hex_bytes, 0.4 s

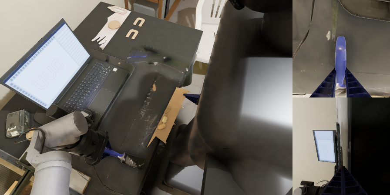R 194 683 353, -90 7 43, 6 100 -3, 2. L -155 677 83, 22 97 -5, 26 -1 96, 19. Camera 698, 0 90 44, 100 0 0

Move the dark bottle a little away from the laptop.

85180E84A81482880CFFF80A8078027FD8007F9FFF
